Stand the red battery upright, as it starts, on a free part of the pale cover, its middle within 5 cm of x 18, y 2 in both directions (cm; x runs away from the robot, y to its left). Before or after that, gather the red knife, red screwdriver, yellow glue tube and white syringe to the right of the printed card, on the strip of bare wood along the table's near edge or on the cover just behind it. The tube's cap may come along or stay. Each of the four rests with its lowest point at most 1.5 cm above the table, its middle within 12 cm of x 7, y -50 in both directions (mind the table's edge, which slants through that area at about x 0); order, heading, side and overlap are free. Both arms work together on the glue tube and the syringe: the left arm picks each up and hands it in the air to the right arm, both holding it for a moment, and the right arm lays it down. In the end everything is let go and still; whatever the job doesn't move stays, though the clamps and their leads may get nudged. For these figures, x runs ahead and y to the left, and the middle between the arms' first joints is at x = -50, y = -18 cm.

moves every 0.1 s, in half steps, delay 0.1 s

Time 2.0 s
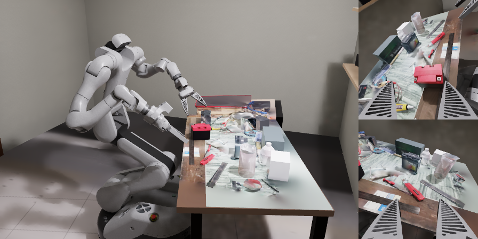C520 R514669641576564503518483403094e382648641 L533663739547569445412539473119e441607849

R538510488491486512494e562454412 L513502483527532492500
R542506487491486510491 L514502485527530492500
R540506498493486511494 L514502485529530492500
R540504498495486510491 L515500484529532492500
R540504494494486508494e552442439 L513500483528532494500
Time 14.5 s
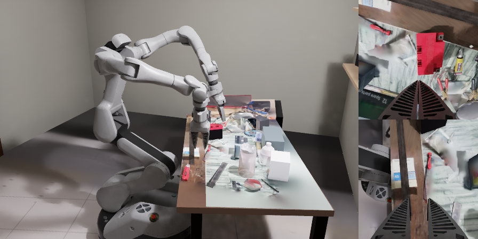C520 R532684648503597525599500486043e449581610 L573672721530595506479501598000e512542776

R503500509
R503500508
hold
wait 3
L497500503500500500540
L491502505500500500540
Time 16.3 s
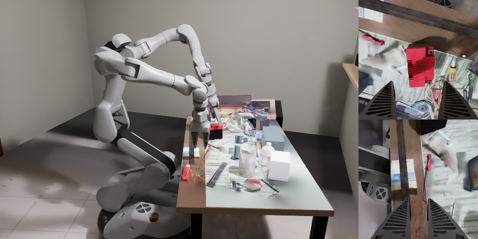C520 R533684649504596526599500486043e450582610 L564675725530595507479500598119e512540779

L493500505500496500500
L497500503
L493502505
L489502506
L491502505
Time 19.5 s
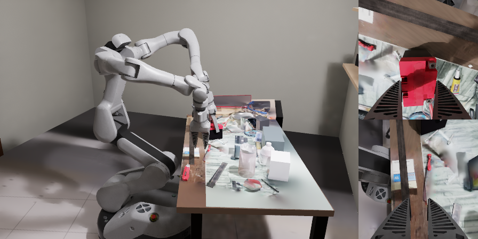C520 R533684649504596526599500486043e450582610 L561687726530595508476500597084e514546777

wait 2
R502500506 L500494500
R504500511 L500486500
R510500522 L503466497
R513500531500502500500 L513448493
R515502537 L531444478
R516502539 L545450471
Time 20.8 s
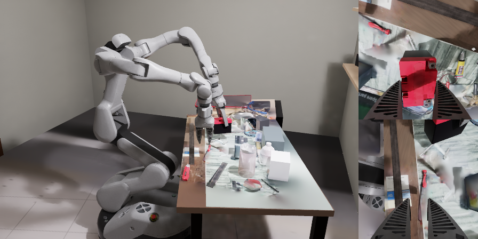C520 R540684665505596526599500484043e459583617 L575675721529595508476500597084e513544773

R517504541498502501500 L562496490
R517506541 L563500492
R517510541501502502500 L563504492
R516514539 L561510493
R515516535500502500500 L553514494
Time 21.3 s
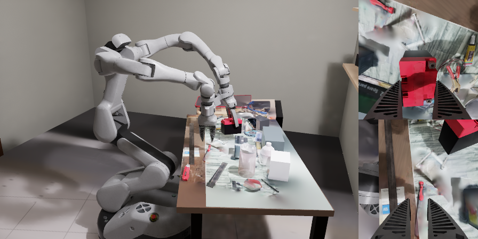C520 R545685676505596527599500483043e465584624 L590676719529595508475500597084e515551766

R508512523 L533508492
R505516520 L526510491
R509518520498504501500 L526512491
R506514517 L523510492
R501514510 L514510493
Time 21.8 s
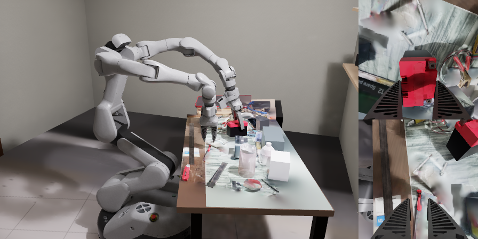C520 R547689682505596526598499482043e468587629 L598680719529595508475499597084e516558760

R503516508 L514510493
R502516506 L513508493
R501512504 L510506492
R501512502500502500500 L507504491
R503512501 L506504494
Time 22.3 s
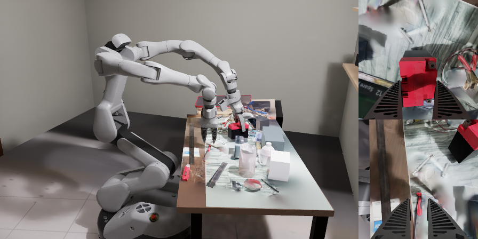C520 R548692684505596526598500481043e469589631 L600684719529595508475499597084e516562757

R500508500 L506500494
R499506498 L506500494
R499508498 L506502494
R499508498 L506500494
R500504500 L507496495
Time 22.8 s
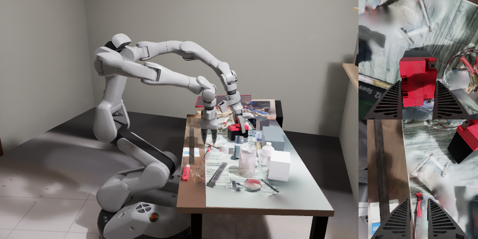C520 R548694684505596526598500480043e469591631 L599686719529596508475499597084e516564757

L509494495
L507494495
L507494495
L507494495
L508494497
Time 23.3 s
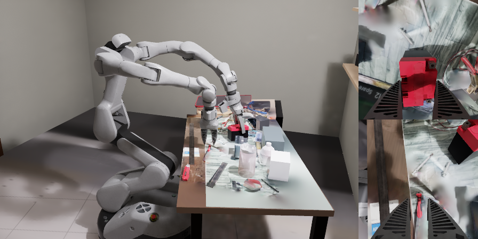C520 R548694684505596526598500480043e469591632 L600686719529595508476499597084e516564756

L505494496
L503496497
L502496499
hold
hold
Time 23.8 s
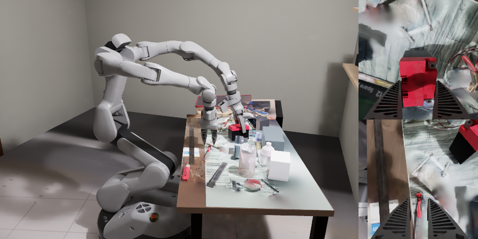C520 R548694684505596526598500480043e469591632 L600685718530595508476500597084e516564756

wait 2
R501506496 L500504500
R501510496 L500506500
R499510496 L500506500
R497510497 L498508501
R498510494 L498508501
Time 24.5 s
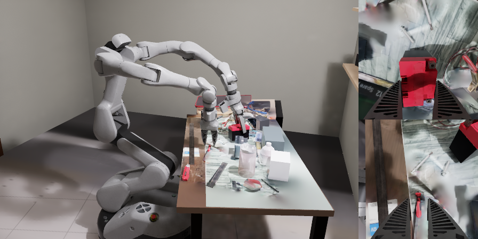C520 R548695684506596526598500480043e469592632 L601685718530595507475500597084e516564756

R498512494 L497508499
R498512494 L498506501
R498512494498502501500 L498506501
R497512497 L498506501
R495512498 L498506501
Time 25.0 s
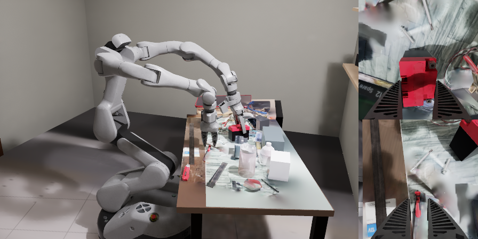C520 R549698683506596526598499480043e469593632 L601686718530595507476500597084e516564756

R495514498 L498506501
R497512499 L500504500
R497508499 L500506500
R498508501 L498508501
R497508499 L497508499
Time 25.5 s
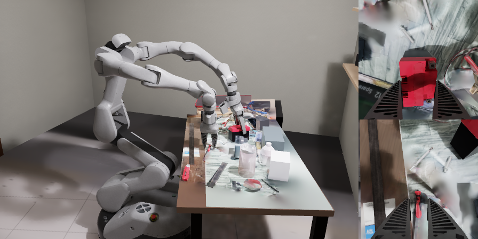C520 R548700682506597525598499479043e469594632 L601687718530595508475500597084e516565756

R497506499 L498506501
R497506499 L498506501
R497506499 L496506499
R497504499 L496508499
R500500500 L500500500
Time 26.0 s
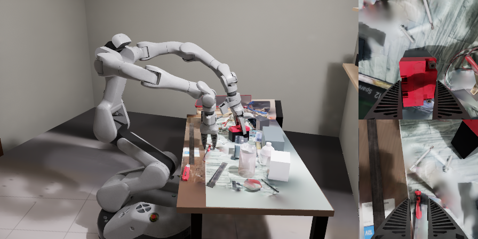C520 R548701682506597525598500479043e469594633 L601687718530595508475500597084e516565756

hold
hold
L496502499
R498500501500500500460 L497502499500500500522
R497500499500500500460 L497502499500500500522
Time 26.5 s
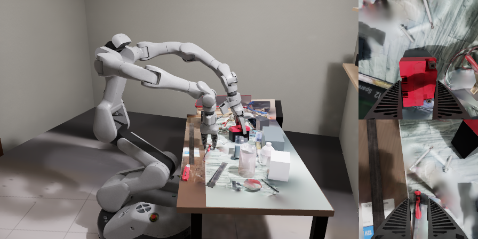C520 R548701682506597525598499479043e469594633 L601687718530595508475500597084e516566755

R499500498500500500478 L498500501500500500520
R499500498500500500487
R499500498500500500487
R499500498500500500487
hold
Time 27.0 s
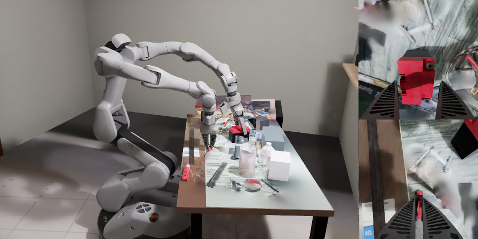C520 R548701682506597525598499479014e469594632 L601687718530595507476500597104e516565756

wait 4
R500492500 L500494500
R500482500 L500488500
R499464485500502500490 L500474500
R497450473 L498462501
R494452453500508500490 L491454503
R489462440500512500490 L483454506
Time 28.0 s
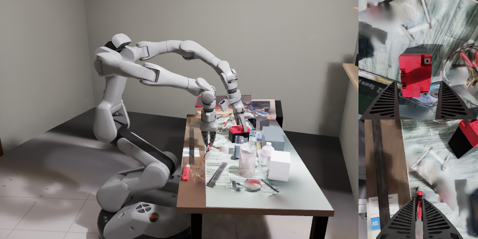C520 R547694679506597525598500479014e467591629 L601682719530595508476500597104e516561758

R488472430500512500490 L474462518
R488478430500512500490 L467470527
R486484431502512499490e462500460 L464478530
R486486431502512499490e461506463 L464482530498496501500
R485492429500512500490 L462486531500496500490
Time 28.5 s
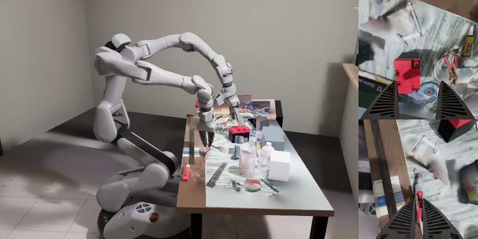C520 R544689662508597524595499469014e459587619 L593675724530595508475500597104e515550768

R484494431500512500490 L462490531500498500490
R486494431500512500490 L462494531500498500488
R484494427500510500490 L462498531500498500494
R487494428502510499490 L464500530497498499490
R489494427501510497490 L463502528497500499493
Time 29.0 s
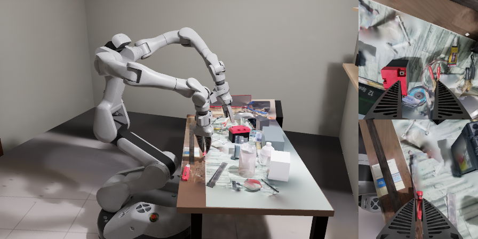C520 R539688644510597524592500460014e451587612 L583674733530595509473499596084e514544779

R488496426499512498490 L463504528500500500489
R487496428500512500490 L463506528500498500493
R487494428500510500490 L466506529497498499490
R488494426499510498490 L466506529497498499494
R489496427499512498490e473512489 L466508529498498501490
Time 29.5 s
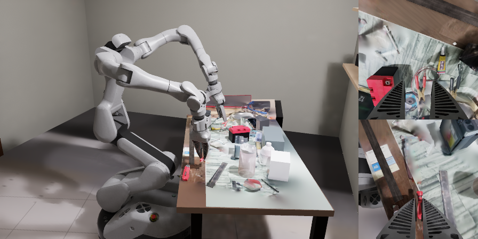C520 R535688626512597523588500452014e444587607 L574676741530595509472500596065e511541789

R487498428500512500490e477512489 L466510529500500500493
R481506430503512501490 L468512530500500500489
R483508430500510500490 L470512528498498501493
R483514430500510500490 L475518530
R484516431500510500490 L479522531
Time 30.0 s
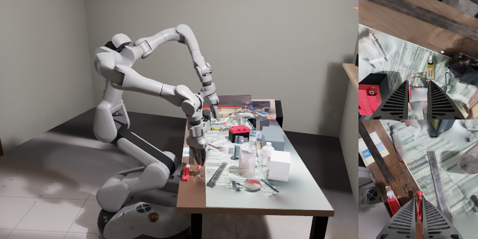C520 R532688608515597521583499444014e438589605 L565680750529595510471499596048e509541797

R483520436500510500490 L484528531
R486520448500510500490 L489530527499498498500e499522528
R489514470501508502490 L493518517e500518519
R493516481 L491524516
R496520484502504499490 L495528517
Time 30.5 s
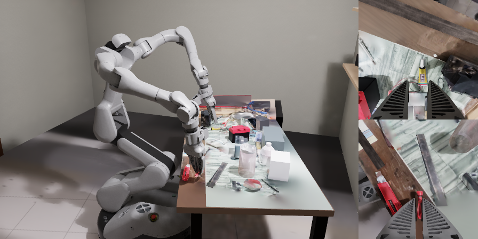C520 R528692595516597519578499438014e437591604 L562686756530595509470500596048e509544802

R498516488 L495522510499498503500
R500514494 L498518507
R503514497 L498520505
R506512498 L495520504
R506510500 L497516503500498500500
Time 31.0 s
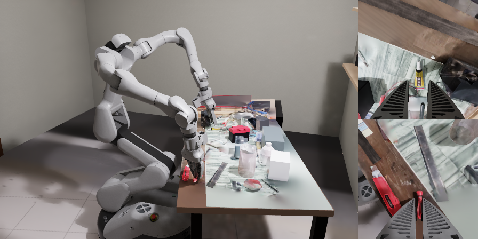C520 R527697592516597519577500437014e437594605 L562690759529595509469500595048e510547803

R506508504 L499514503
R506508504 L498514501
R508504504 L499510498
R508504504 L500510500
R508506506 L502510499
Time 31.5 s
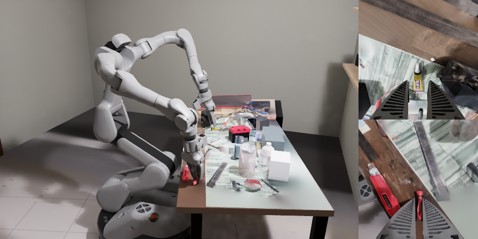C520 R527699591516597519577500437014e437595605 L561693759529595510468500595048e510548802

R508504504 L501508497
R508500504 L501504497
R508498506e504492499
R508498506e504490499
R509494501
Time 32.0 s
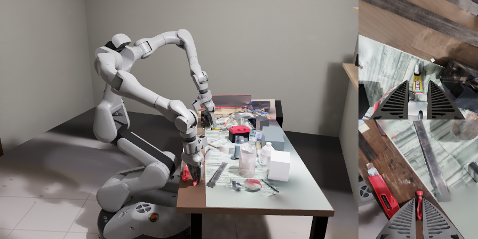C520 R527701592516597520577500436014e438595606 L562694760529595510468500595048e511549802

R507494502
R507494502
R507496502
R504496501
R504496501
hold
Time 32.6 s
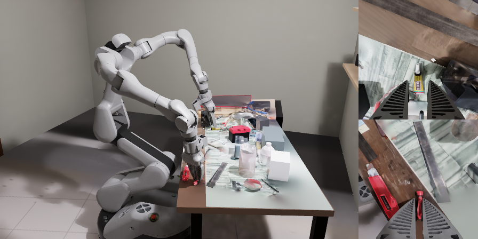C520 R527700592516597520577500437014e438594606 L562694759529595510469500595048e511549802

hold
hold
R500500500500500500516 L498508501
R500500500500500500516 L497514499
R500500500500500500514 L499516498
L499514498
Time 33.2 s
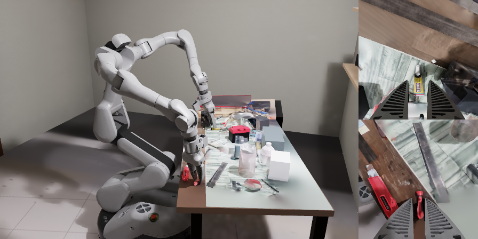C520 R528700592517597520577500436027e438594606 L561696759529595509469500595048e511550801

L500510500
L500508500
L500510500
L500512500
L500506500
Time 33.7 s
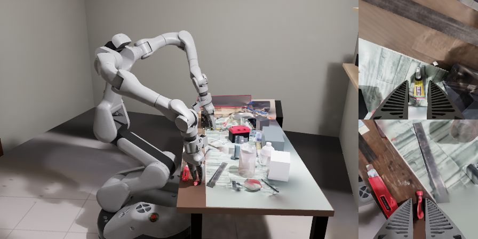C520 R528700592517597520577500436028e438594606 L561698759529595509469500595048e512552800

L501506502
L503506501
L501504502500498500460
L500502500500498500460
L500502500500498500472
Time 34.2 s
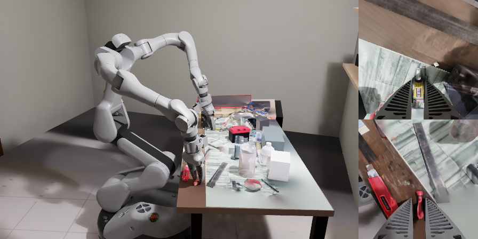C520 R528700592517597520577500436028e438594606 L561700758529595509468500595025e513553799

L498500501500500500481
L497500503500500500482
L499500503500500500482
hold
hold
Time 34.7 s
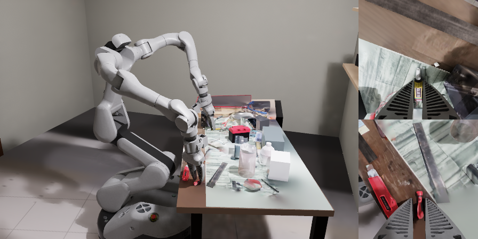C520 R528700592517597520577500436028e438594606 L561700758530595509468500595020e513553799

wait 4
R500492500 L495500498
R500484500 L490500497
R496464508 L478498493
R495450515 L469498490
R501448532500494500500 L464496489
R502454546502490499500 L462496488
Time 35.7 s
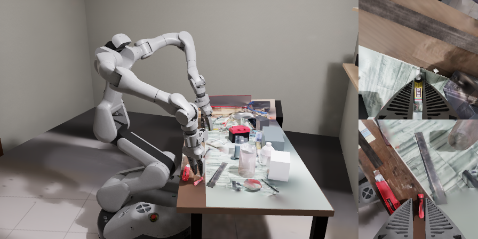C520 R528694594517596520577500437028e437591604 L558700757529595509468501595020e513553800

R501464557503488501500 L465494485502502499490
R499470558503488501500 L467492480502504499490
R499476562502486499500 L472488474500514500490
R500480564502486499500 L475488471500522500490
R502484565500486500505 L477484466500528500490
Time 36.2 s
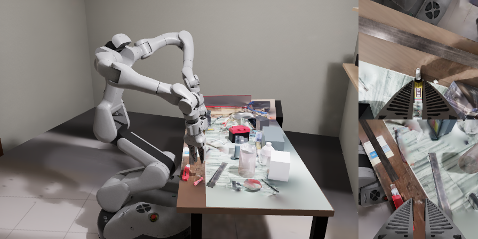C520 R529684609516596525584500445028e435586603 L549699753530595508472500596020e513552798

R504486564500486500505 L480484462500532500490
R505486568502486499507 L484482461500532500490
R505486568502486499505 L486482460500532500490
R507484572504486499506 L487482462500532500490e496488499
R509484571504486499505 L487482462500532500490e494490502
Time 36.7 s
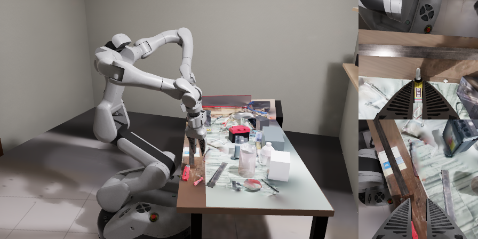C520 R530681625512595528590501456036e437583604 L544695744531595500498500600020e512547797

R506486570502486499506 L487482464500532500490
R507484572502486499500 L488480462500532500490
R509484573504486499506 L490480461500532500490
R509484573504486499505 L492480460499532498490
R507486572504484499506 L492480460499532498490
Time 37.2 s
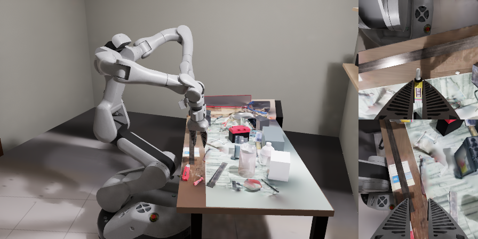C520 R532678645509594532595502469046e443582606 L540691734529595491529500596020e510542795

R505486573502484499505 L492480460502532499490
R504486575502486499506 L495480462502532499490e497488491
R504486575504486499505 L493482462499532498490e496490495
R507486572504486499500 L490484465500530500490
R505486575504484499500 L492482465500530500490
